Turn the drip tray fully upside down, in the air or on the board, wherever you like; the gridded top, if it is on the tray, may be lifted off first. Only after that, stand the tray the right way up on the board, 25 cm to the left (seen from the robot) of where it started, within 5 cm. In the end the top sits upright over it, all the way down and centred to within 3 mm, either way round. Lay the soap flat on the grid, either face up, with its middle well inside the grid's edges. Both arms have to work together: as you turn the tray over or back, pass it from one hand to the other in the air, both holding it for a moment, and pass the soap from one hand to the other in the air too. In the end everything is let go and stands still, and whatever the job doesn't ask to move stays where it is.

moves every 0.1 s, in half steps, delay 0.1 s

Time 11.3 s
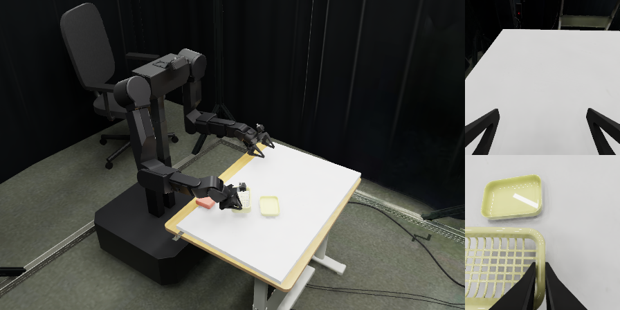C534 R508790581565575512497518402010e407769606 L546788682577539449445500417099e452782757

hold
hold
hold
R497506499493500500490
R497512499488500501490
R488528501479500502490
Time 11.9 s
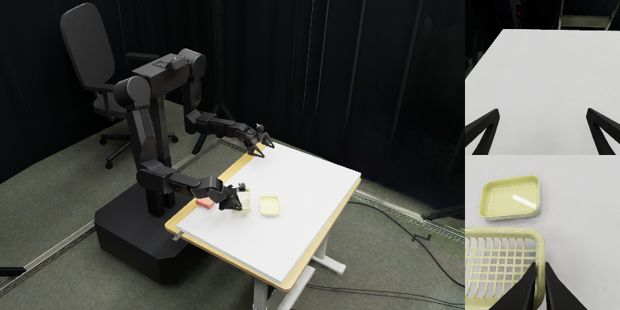C534 R508792580565576509497515401010e405769606 L546788682577539449445500417099e452782757

R489530502474500501490
R490526507481498501490
R496518505490498500490
R499506498493498500525
R499504498496500501525
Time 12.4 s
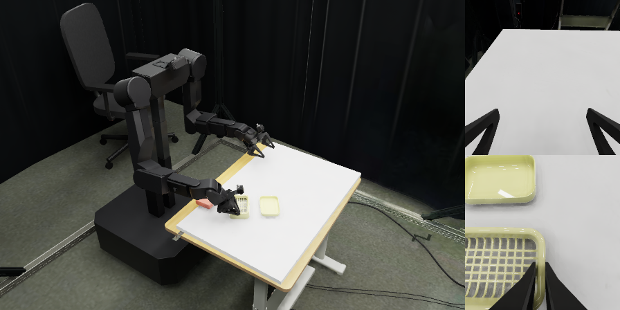C534 R507798581565576499497502400013e402770607 L546788682577539449445500417099e452782757

R499502498498500501520
hold
R498494501
R496486501
R493464500
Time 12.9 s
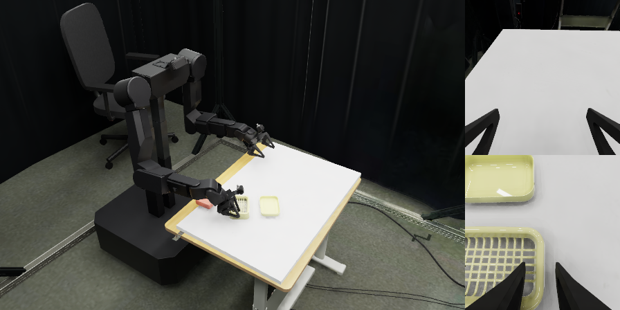C534 R506798580564577499497501400033e402770607 L546788682577539449445500417099e452782757

R490442500
R502436496
R515440494497500495500
R548460499497500495540
R579468499497498492540
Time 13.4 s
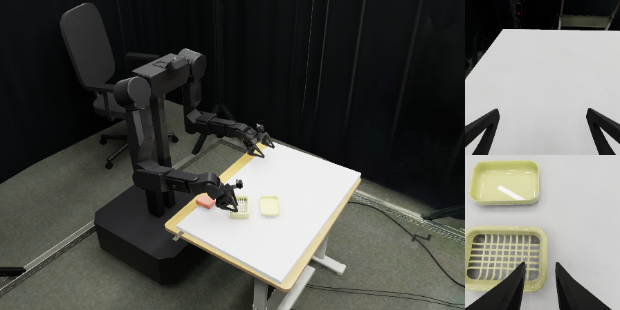C534 R506789580563577498497500400046e404769606 L546788682577539449445500417099e452782757

R579482502498498497540
R580502518503496501486
R577510520503496501486
R574504513503498501486
R565498514502498499488
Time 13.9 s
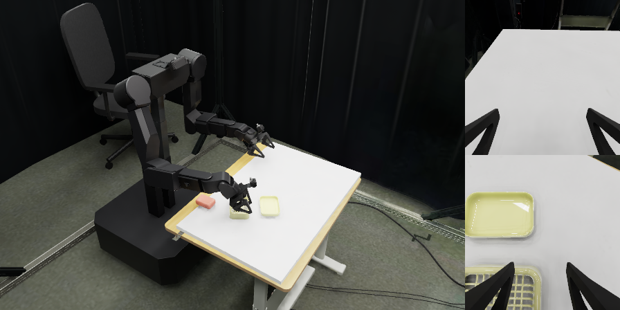C534 R520789579564577498498499400058e415765604 L546788682577539449445500417099e452782757

R543498514502498499486
R536498514503498501493
R537498511
R542490512
R539488515499496498500
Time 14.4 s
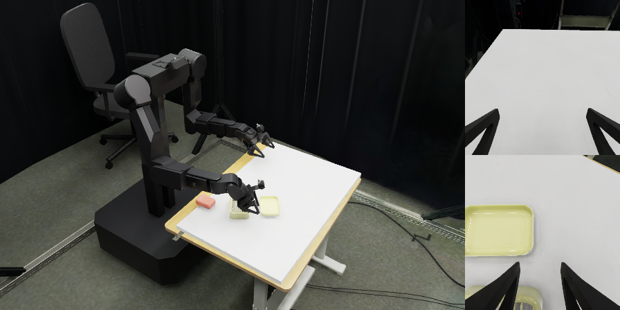C534 R528790579563577499498500400045e423761603 L546788682577539449445500417099e452782757

R535492515
R533492514
R533490514
R527488515
R523488513
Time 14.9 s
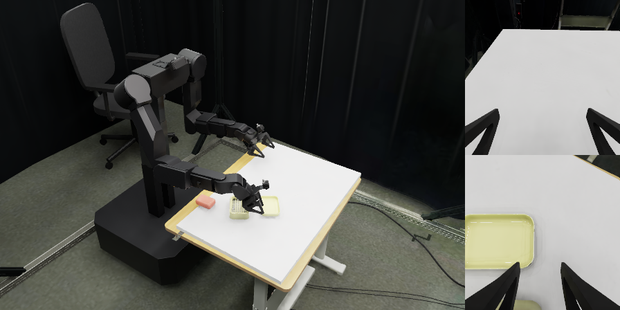C534 R532791580563578499499499400045e426759603 L546788682577539449445500417099e452782757

R525490515
R525488515
R523484516
R519486514
R518486512
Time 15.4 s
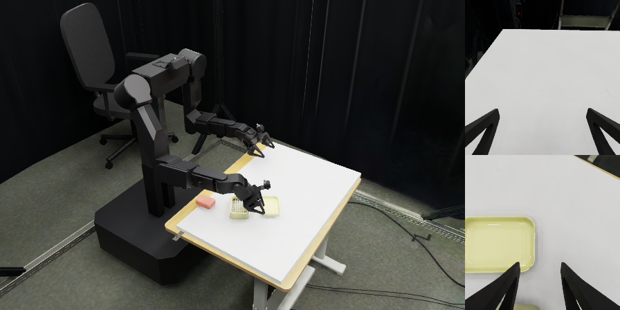C534 R532791580563578499499500400045e428759603 L546788682577539449445500417099e452782757

R518486512
R518486512
R515488512
R509494506
hold
hold
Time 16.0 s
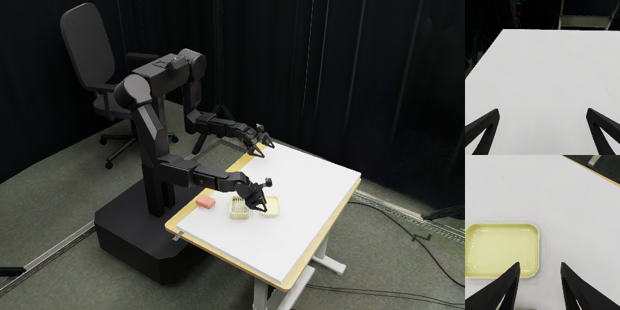C534 R534790581564577499499500400045e429758603 L546788682577539449445500417099e452782757

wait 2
R507506503
R512514504
R520530508502498499493
R524540508501498502493
R519548506501500504491
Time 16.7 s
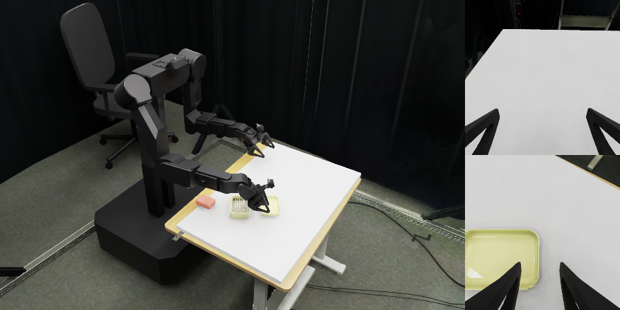C534 R539794582565576499500499400038e432757603 L546788682577539449445500417099e452782757

R516546506502500503495
R508542504
R503536501
R502522499
R501512502
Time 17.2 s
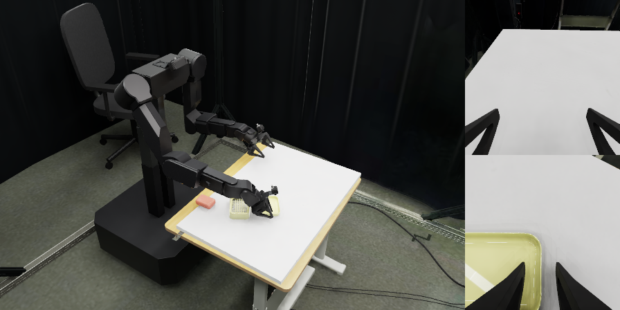C534 R541802582564577500500500400033e436754603 L546788682577539449445500417099e452782757

R500502500500500500493
R501498502500500500493
R501498502500500500486
R501496502500498500486
R501496502500498500487
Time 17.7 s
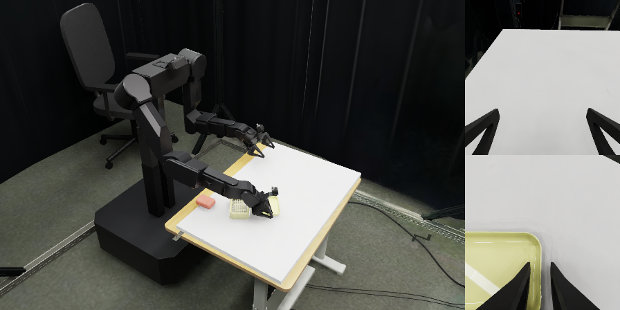C534 R542802582564577500500500400018e437753603 L546788682577539449445500417099e452782757

R502496499499500498491
R500496500499500498493
R497500499500500500495
R498496501
R497492499
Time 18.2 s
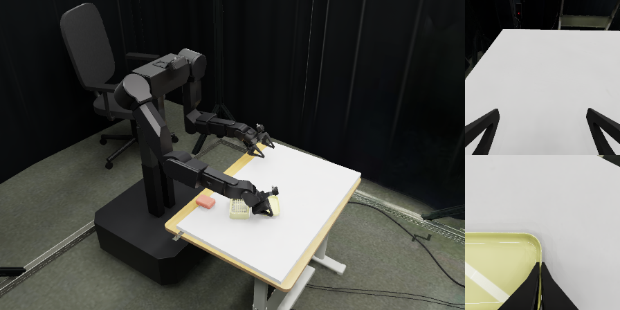C534 R542801583564577500500499400002e437753603 L546788682577539449445500417099e452782757

R498472501
R497458499496500498498
R496444501487500492498
R487448502480502492498
R478454507470502491498
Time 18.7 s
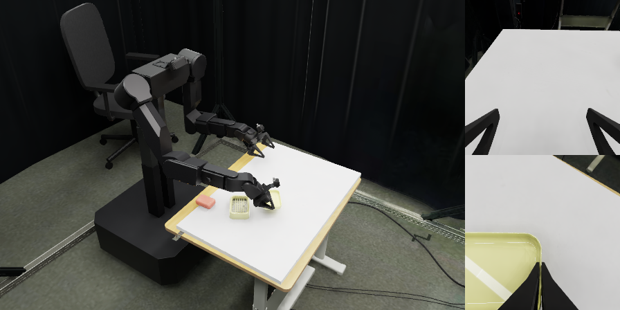C534 R543790584566575494500491400002e435756605 L546788682577539449445500417099e452782757

R479454512463500489498
R477454516461498488498
R473456506460498491498
R471456503460500491498
R472458502460500491498
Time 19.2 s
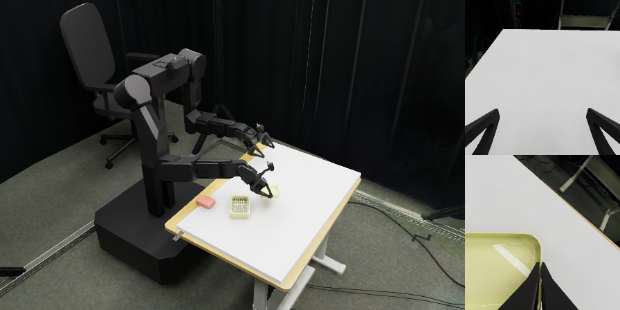C534 R540779588571564472499461408002e429761607 L546788682577539449445500417099e452782757

R472462509460500491498
R471464507461500493498
R471466510463498491498
R471466507460500491498
R471470507461500493498 L499494498503504493500
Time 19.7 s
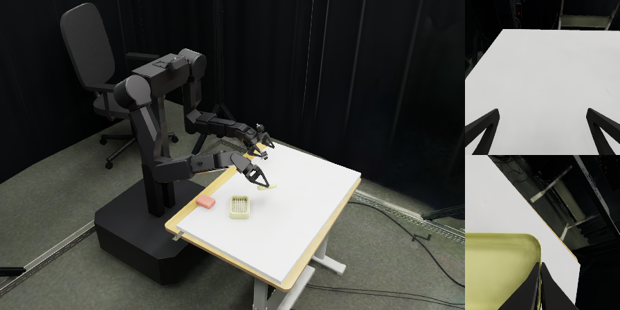C534 R536766590576541449492429430002e423764607 L546788682577539449445500417099e452782758

R472474512462498494498 L497490495504508488500
R472472509462500494498 L493482490507514478500
R471474507462500494498 L493480493514518471500
R473476511461500493498 L491480497516518467500
R472478509461500493498 L487478495515520468500
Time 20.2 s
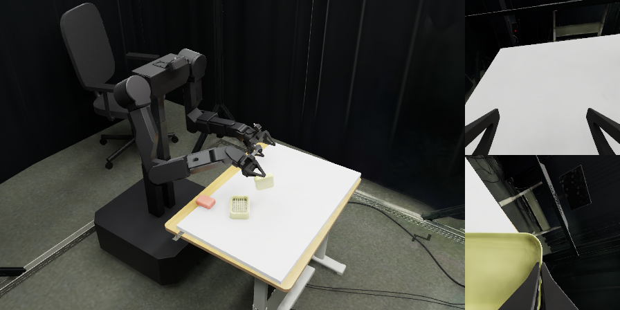C534 R533756593578517440486411456001e420764605 L546783679578527444439514422099e454781761

R472484509463500496498 L483478492513520469500
R474482508463500496498 L487476495514520467500
R473482506462500494498 L486480493515520468500
R473484506462500494498 L486480493516520467500
R473488506462500494498 L487478492515522468500
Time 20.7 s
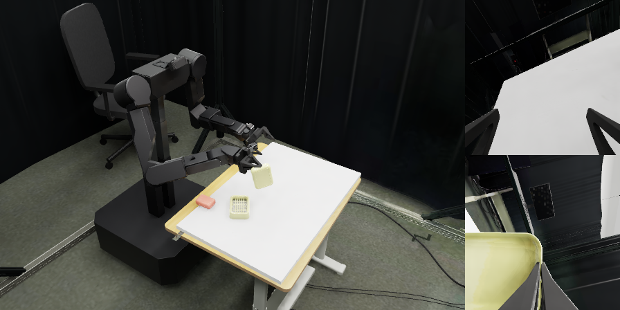C534 R528746597578486439477403493001e417762601 L543775676573509432436544437099e461777769

R475488505462500494498 L487476492515522468500
R476492504462500497498 L489472491515520465500
R478490503462502497498 L489470488512520465500
R477490499462502497498 L493466486511520466500
R479488497461502495498 L498462487512520465500
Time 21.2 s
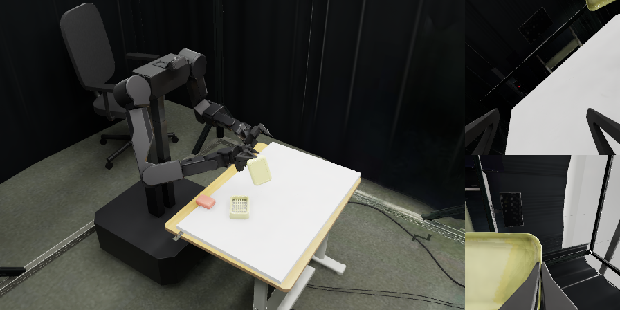C534 R524739603576460450469408526001e414760598 L540770673561498421442568454099e468773776

R479484495459504494498 L498462487512520465500
R484482494459504494498 L495464486512520465500
R483486497461502495498 L494464485511520463500
R482486495461504495498 L495464486511520463500
R481488494459504494498 L498464489512520465500
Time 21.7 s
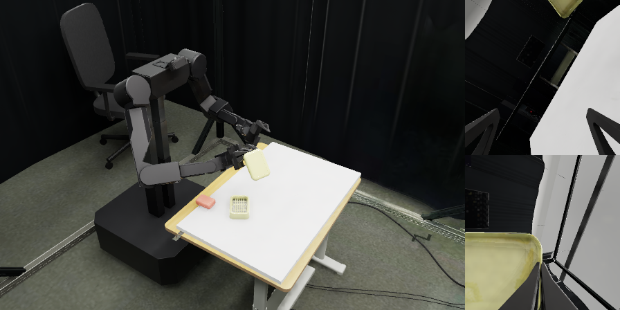C534 R520734606572440465463424553001e413757593 L538763670546491411458585470099e477768780

R482488495459502494498 L498466489512520465500
R483490492459504494498 L498468489512520465500
R483490492459504494498e484480477 L497468488512520465500
R484492494461504495498e485480478 L497468488512520465500
R483492492462504494498 L498466489512518465500
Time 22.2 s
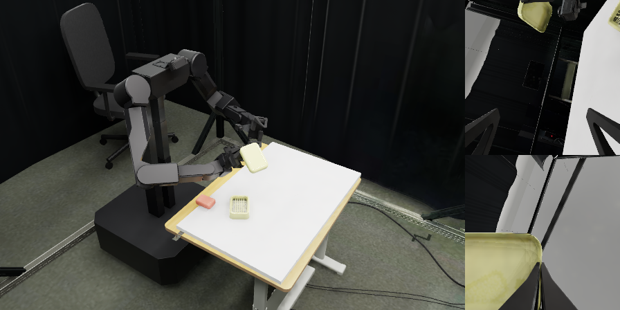C534 R516730611566426489457451576001e412752588 L535756667526490404481597485099e487762783

R482490491461504493498 L498468489511516466500
R485494488464504493498 L499472491510516472500
R489500491474504498498 L501482494506510481500
R490502490477504499498 L503486498505506487500
R487500495473502496498e498456468 L499492498503506491500
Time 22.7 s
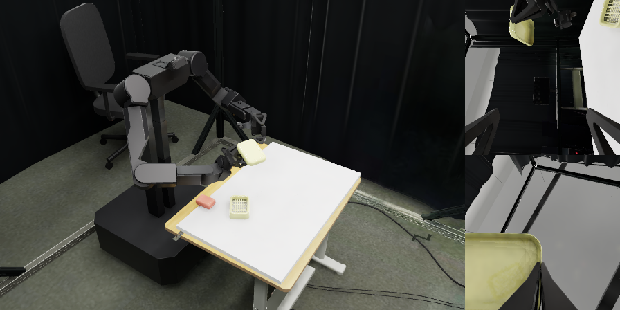C534 R513727614560421512455479587001e411746583 L534751665512493401503600493099e495756783

R489498491473504496498e502448464 L501490497503504491500
R489498491470504499498 L504492499503502493500
R487500492474502498498 L504494499
R490504492484502498498 L504496502
R494500485492504498498e507458478 L504494502
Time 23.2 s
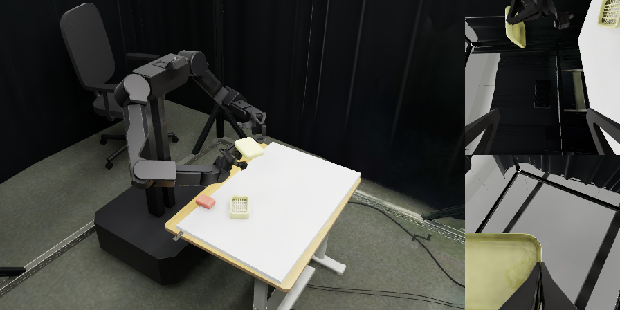C534 R511726616557423527455497589001e412740579 L533750665510493401505600494099e496756783

R497502485e508462480 L504496502
R498502487495502503498 L503496501
R496502483
R496502483
R495504486
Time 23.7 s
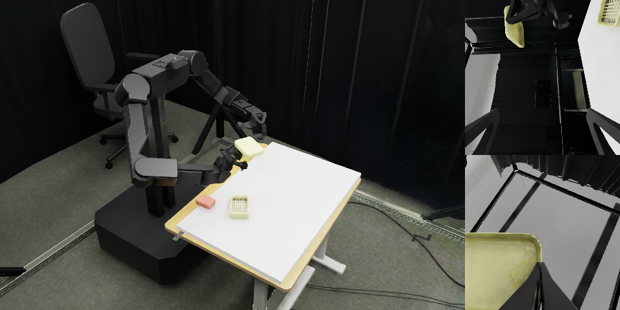C534 R510726615557423529455500589001e413735577 L534750665510494401506600494099e497755783

R496504491
R499502496
R501502497
hold
hold
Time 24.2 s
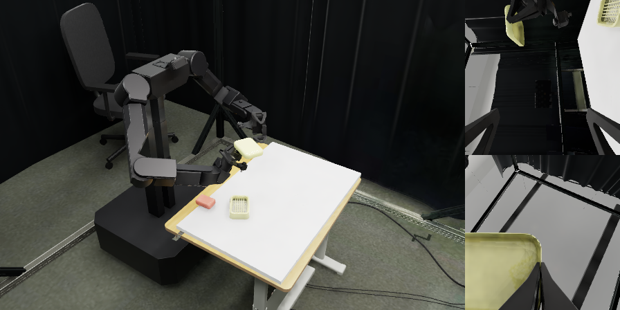C534 R510726614557423528456500590001e413735577 L534750665510494401506600495099e497755783

hold
R500500500503496501498 L491500487
R498498501507492500498 L483500471
R500494500514486500498 L464496450
R501488502521480498498e527478496 L452490436
R504488507515484497498e531476496 L448488438492504503500
R508484516513478498498 L456488450492504503500
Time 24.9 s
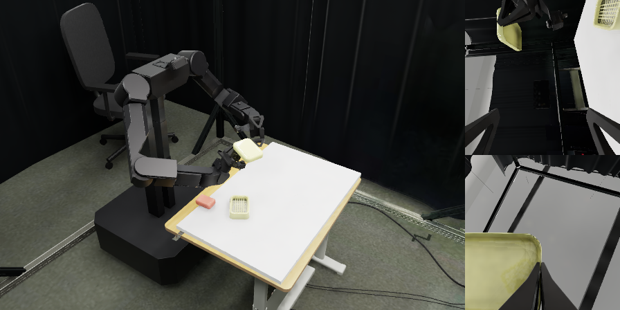C534 R509726613555420525447489584001e414734576 L528751656510496401508600497099e498757778

R506480508527472496498 L467492459
R507484510527472496498 L477492470
R512484518527470496498 L482490481495502503500
R512484521528468495499 L490492492
R511486517528470495498 L490492492
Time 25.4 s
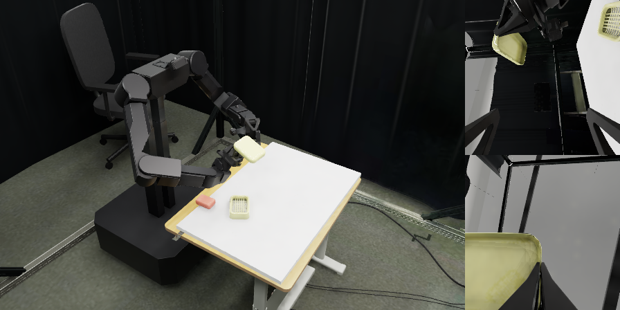C534 R508724612549414516429471564001e419734578 L526751652510496401508600497099e498760774

R511490517528472495499e527526525 L490492492
R510490518528472495499e524530528 L493494493
R508496512534472496498 L493494493
R506506515530470499499 L495496496
R507508514528472498499
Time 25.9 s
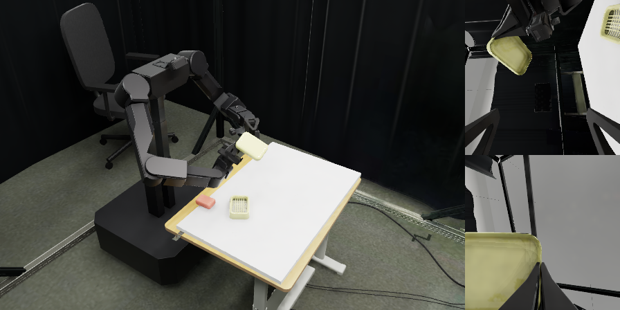C534 R508722613544411506416461538001e423737581 L525750651510495401507600496099e498761773

R509510520528470498498e526528531
R509512520530470499498e527530533
R505516518532472498498
R507514517530470499499
R508516519529470500499
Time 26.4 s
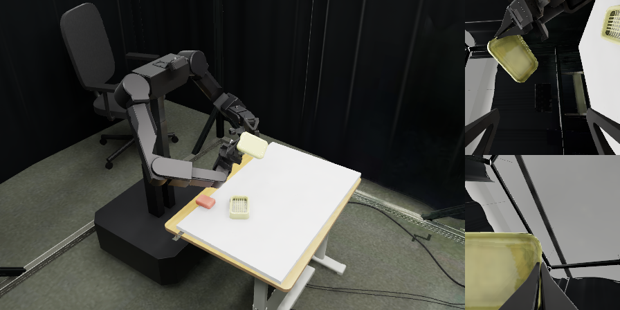C534 R507725613544411491410456502001e429741587 L524750651509495401507600495099e498761773

R509514523527470496498
R509510520528470495498
R512510521528470495498
R510510522527468496499
R504518524529464493498e476588565
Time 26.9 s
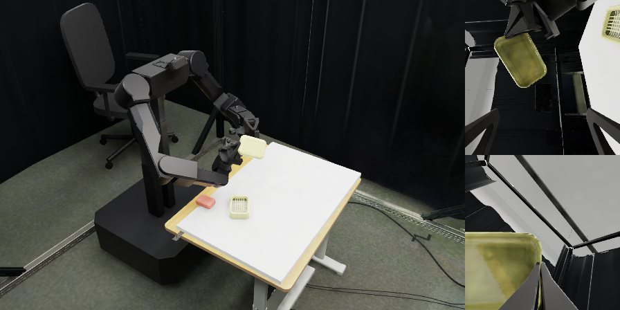C534 R509728613547414480413458476001e432744591 L524750651509495401507600495099e498761773

R492542532539460493498e477580562
R490542536543458492498e477564552
R491522537541458489498e465562548
R491510533538466489498
R493516514539474490499
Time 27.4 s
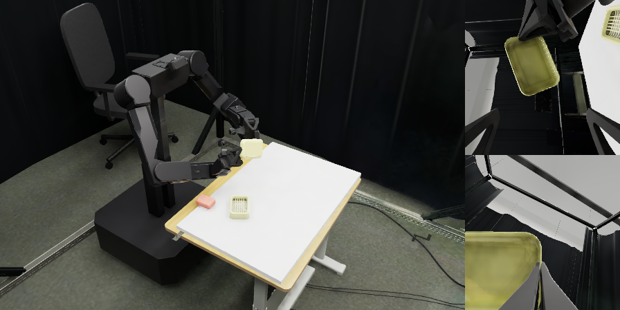C534 R509738616553420473425469442001e425758600 L524750651509495401507600495099e498761773

R497516514533474492499
R498514511530478494499
R497508514523484494499e479526529
R498506511518488495499e484522526
R498506511518490495499
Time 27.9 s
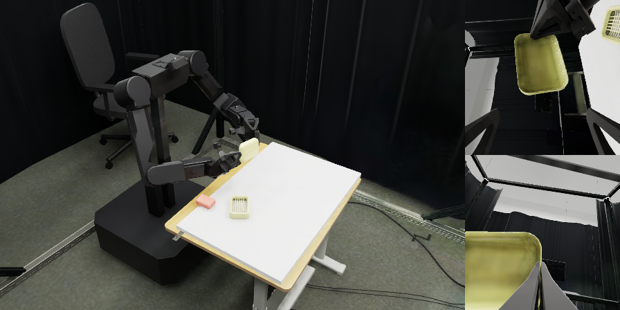C534 R508744616558426466438487422001e416766606 L524750651509495401507600495099e498761773

R502504511517490496499
R503502512515490494499
R502500513511492495499
R502500513509494496499
R501500512512492497499
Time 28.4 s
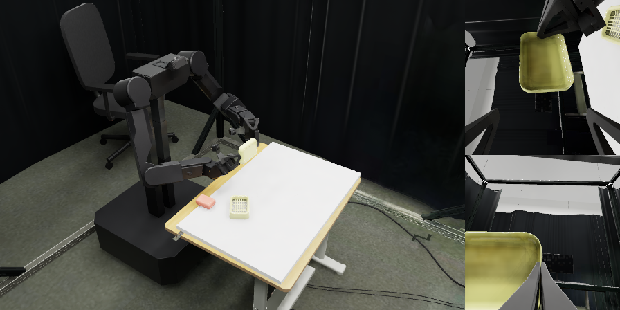C534 R508747617560429464444494417001e413768608 L524750651509495401507600495099e498761773

R501498509509494496499
R500494510505498497499
R502492506
R500492507
R500490507
R500492507
R502494506
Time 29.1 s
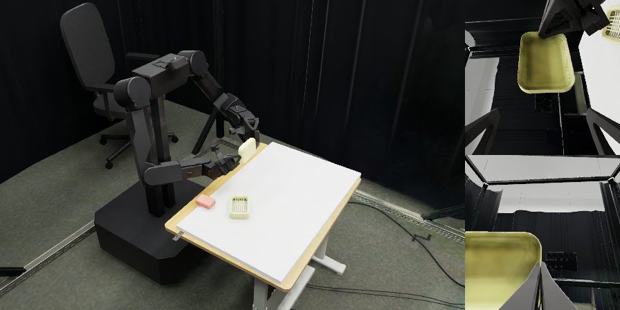C534 R508748617561429464446497416001e413769608 L524750651509495401507600495099e498761773

R502496506
R501498504
hold
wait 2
L499500484497498499500
L498500468
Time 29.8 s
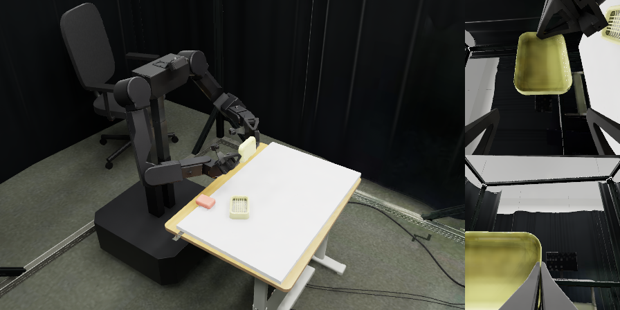C534 R508747618560429463447498416001e413769609 L525750651510494401507600495099e498762771

L493500454496498501500
L500498454
L503500462
L505502468502498499500
L505502479
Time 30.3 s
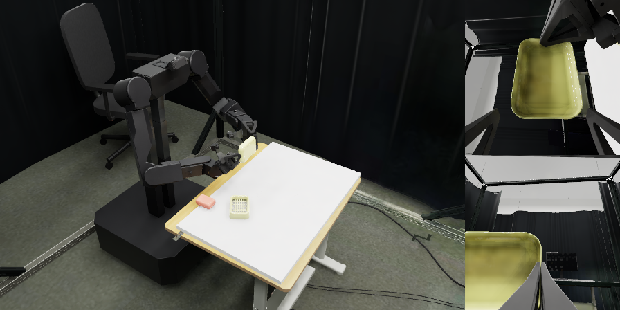C534 R508747618560429463447498416001e413769609 L522749642511491401507599492099e497765764

L502502482
L503504483
L504502481
L504500481
L504500481
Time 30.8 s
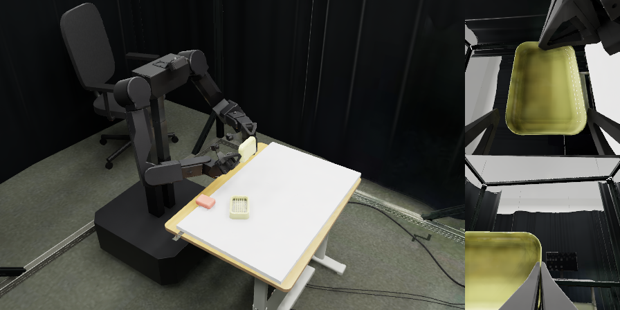C534 R508747618560429463447498416001e413769609 L522748638512491401507599492099e498766760

L503502483
L505502489
L507502493
L505502494501498497493
L505502494499498498493
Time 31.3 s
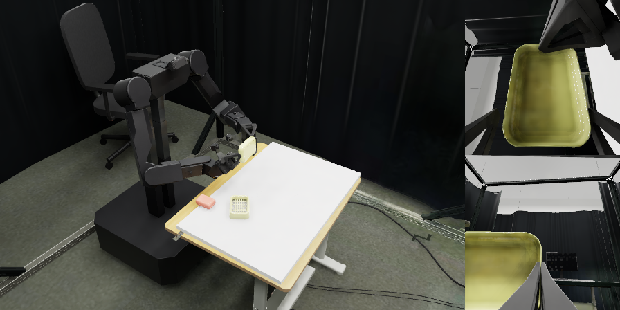C534 R508747618560429463447498416001e413769609 L522748636512492401508599492097e498766758

L504504495500500500486
L505506497503500501486
L506502498502500499486
L504496499499500498486
L504498499500500500493
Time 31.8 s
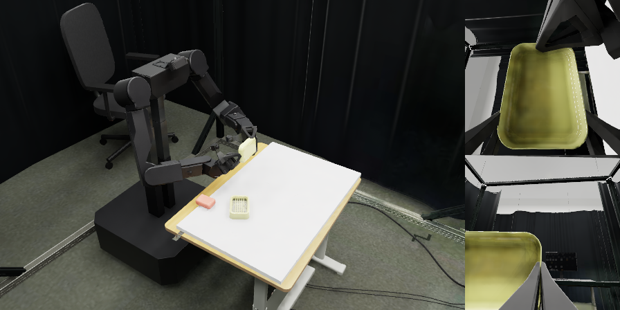C534 R508747618560429463446499416001e413769609 L522749635512492401507599493083e498766757

L503500501500500500493
L503498501500500500493
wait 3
R500500500500500500534
R500500500500500500534
R500500500500500500525
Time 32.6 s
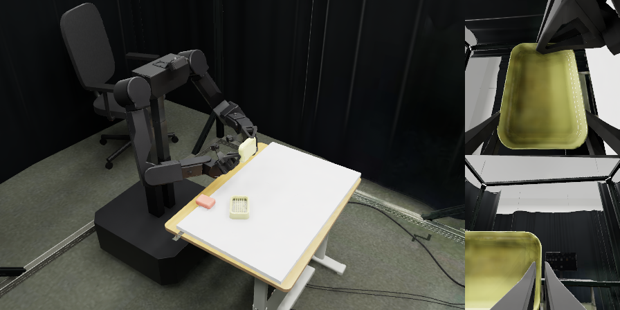C534 R508747618560429463446499416028e413769609 L522748635512491401508599492083e499766757

R500500500500500500506 L499504503
L498504501
L498504501
L498504501
L498504501
L498504501
R493510504
R485520510
R473534511502498506500
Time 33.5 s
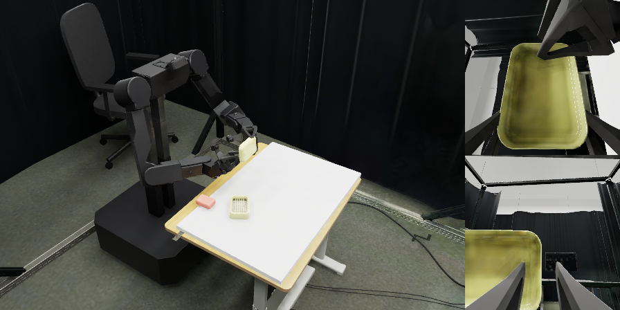C534 R507748618560429463446499416033e412769609 L522748635512491401508599492083e499766757

R465540509502494511500
R464530493502488518540 L502502506
R465522473501482526540 L505502511
R464508454497480528540 L515508519501498504490
R469502454500480532533 L525512529501496509490
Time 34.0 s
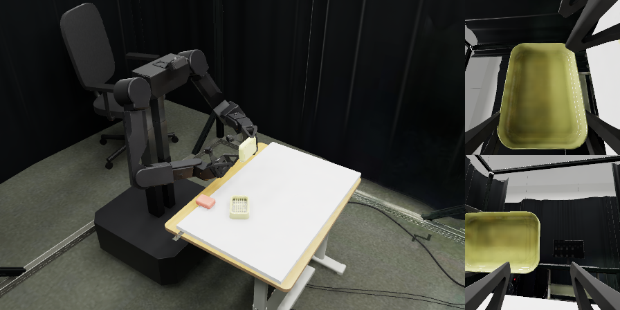C534 R501757617575443468457494410078e401766602 L522748635512490401506599491083e499766758

R472494459500478532521 L536530536508492519490
R475482456499476527509 L544542536512488528490
R475482449497478528500 L544542528511488531490
R475486449499478530500e440418432 L542544527511488534490
R475488452499478530500e442416440 L546544525512486535490
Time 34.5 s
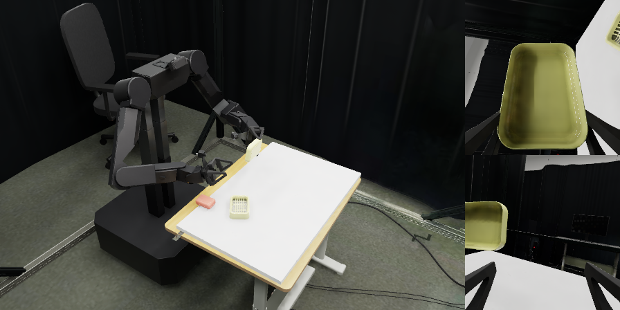C534 R495760609595471485481487403098e387750585 L530755641519501402480598497083e497766761

R473484446499482527500 L544546526512486535490
R476480444497480528500 L542544522509486535490
R476482444497480528500 L542544522510486537490
R475484442496482529500 L542544522510488537490
R475488442497482531500 L542540520509488535490
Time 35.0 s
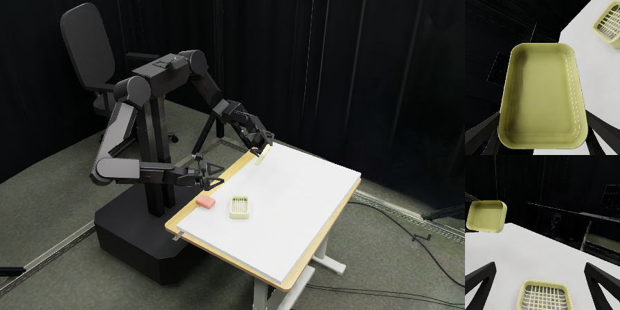C534 R490761600600500505505489401098e376731574 L540766647525519405449586504083e496766762

R476488439497482531500 L545536516508486536490
R477496434497484531500 L544532511508486536490
R476500429495484532500 L546524507506488534490
R477500426495484532500 L549522508506488534490
R478496425496488529500 L550526510506486534490
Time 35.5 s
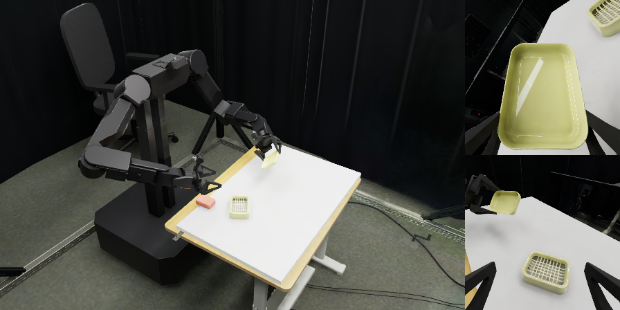C534 R484762594593526526528496404098e371716569 L548777652525536410425566505083e497767760

R479498427496492527500 L547528509506486534490
R485498442495496518500 L544530509506486537490
R489496452495500511500 L547528509506486537490
R492494467 L547528509508488536490
R495492472 L546530507508488536490
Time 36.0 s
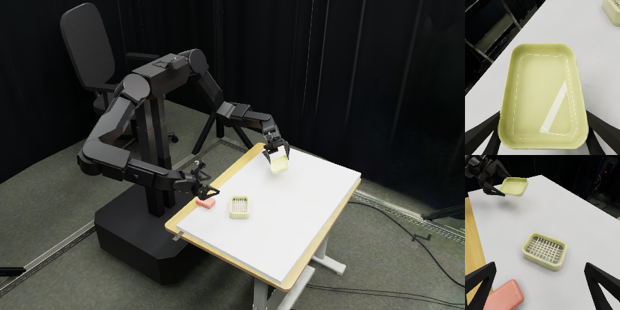C534 R481763586584541535538501407098e372710567 L557786656520551416407537500083e500766754

R494492477 L546532507506486537490
R494492480 L543534507507486539490
R494492480 L536538507506490534490
R496492483 L534536504505490528490
R499496491 L522536500503494519490
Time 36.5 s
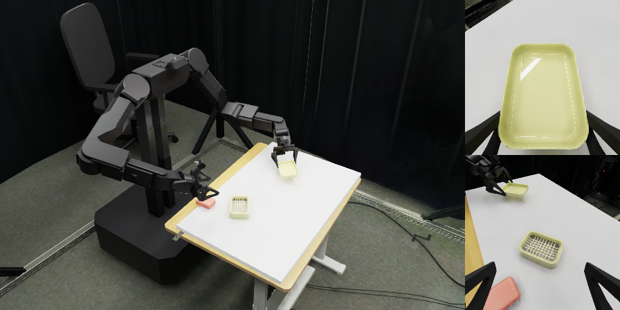C534 R481762583585542533536500407098e371709567 L567797661511563423401505491083e506762748

L511536495501496512490
L503526491
L498518487
L500504486499502498518
L500496486499502498518
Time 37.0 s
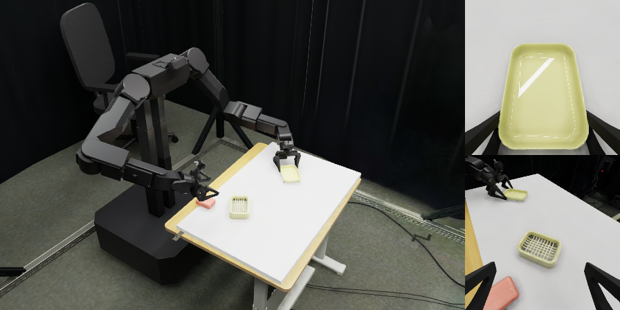C534 R481762583585542533536500407098e371708567 L569803662509563423401500489086e509760746

L498496487500502500513
L499494488
L499482491
L499470496
L494452502
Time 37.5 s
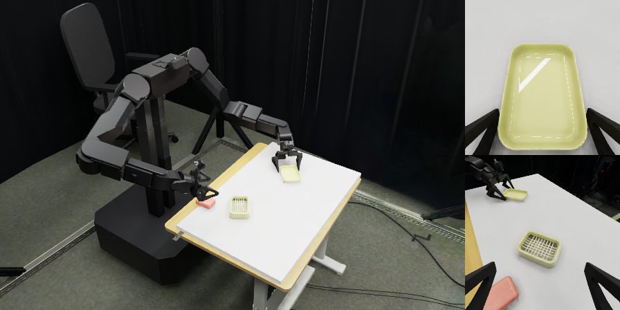C534 R481762583585542533536500407098e371708567 L569802662508565424401499489098e508761746

L491436504
L468450485497504495500
L443472466498506497500
L446488464
L448494458
